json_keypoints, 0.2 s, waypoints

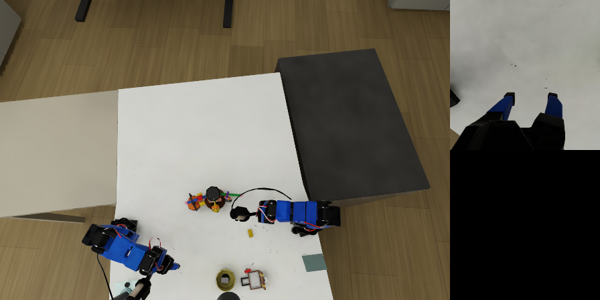R 23 -160 44, 1 7 -100, 100 -6 0, 20. L -85 148 93, -2 -3 -100, -58 -82 4, 45. Camera -25 -43 894, 33 -1 -94, -8 -100 -1
{"right": {"points": [22.1, -168.1, 163.3, 2.7, -158.6, 43.6, 42.9, -160.8, 43.7]}, "left": {"points": [-82.1, 151.3, 213.0, -103.3, 121.1, 94.4, -66.1, 174.0, 91.9]}}

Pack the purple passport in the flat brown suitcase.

{"right": {"points": [22.3, -165.3, 167.2, 8.2, -155.5, 47.5, 38.0, -157.2, 47.6]}, "left": {"points": [-82.0, 151.4, 212.9, -103.4, 120.7, 94.3, -65.8, 174.4, 91.8]}}
